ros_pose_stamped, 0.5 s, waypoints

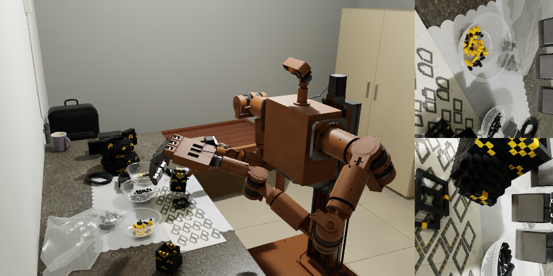R 500 -164 148, 21 48 -85, -76 62 17, 47, tips -133 -48 135, -163 -118 130, -121 -131 129, -98 -156 116. L 564 27 252, -10 -33 -94, 99 9 -14, 75, tips -132 52 135, -168 137 128, -143 165 127, -116 189 115. Base. Head -9 43. Camera 1020 1281 868, -38 -86 -34, -91 41 0
right_pose: {position: {x: 0.4997, y: -0.1644, z: 0.1480}, orientation: {x: -0.393, y: 0.878, z: 0.185, w: 0.202}}
right_gripper: {position: 0.0471}
right_thumb: {thumb_x: -0.1329, thumb_y: -0.0483, thumb_z: 0.1352}
right_index: {index_x: -0.1625, index_y: -0.1176, index_z: 0.1304}
right_middle: {middle_x: -0.1207, middle_y: -0.1310, middle_z: 0.1293}
right_ring: {ring_x: -0.0979, ring_y: -0.1562, ring_z: 0.1161}
left_pose: {position: {x: 0.5643, y: 0.0273, z: 0.2525}, orientation: {x: 0.656, y: 0.733, z: -0.160, w: 0.076}}
left_gripper: {position: 0.0749}
left_thumb: {thumb_x: -0.1317, thumb_y: 0.0519, thumb_z: 0.1350}
left_index: {index_x: -0.1676, index_y: 0.1375, index_z: 0.1279}
left_middle: {middle_x: -0.1425, middle_y: 0.1653, middle_z: 0.1270}
left_ring: {ring_x: -0.1158, ring_y: 0.1894, ring_z: 0.1155}
base: {forward: 0.0000, left: 0.0000, turn_left: 0.000}
head: {pan: -0.149, tilt: 0.750}

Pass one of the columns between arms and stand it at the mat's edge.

right_pose: {position: {x: 0.4765, y: -0.2456, z: 0.1443}, orientation: {x: -0.381, y: 0.879, z: 0.157, w: 0.237}}
right_gripper: {position: 0.0455}
right_thumb: {thumb_x: -0.1322, thumb_y: -0.0485, thumb_z: 0.1353}
right_index: {index_x: -0.1629, index_y: -0.1178, index_z: 0.1303}
right_middle: {middle_x: -0.1208, middle_y: -0.1311, middle_z: 0.1293}
right_ring: {ring_x: -0.0973, ring_y: -0.1557, ring_z: 0.1161}
left_pose: {position: {x: 0.5644, y: 0.0273, z: 0.2528}, orientation: {x: 0.659, y: 0.732, z: -0.155, w: 0.073}}
left_gripper: {position: 0.0738}
left_thumb: {thumb_x: -0.1314, thumb_y: 0.0514, thumb_z: 0.1355}
left_index: {index_x: -0.1668, index_y: 0.1368, index_z: 0.1282}
left_middle: {middle_x: -0.1436, middle_y: 0.1663, middle_z: 0.1268}
left_ring: {ring_x: -0.1154, ring_y: 0.1889, ring_z: 0.1157}
base: {forward: 0.0000, left: 0.0000, turn_left: 0.001}
head: {pan: -0.149, tilt: 0.746}
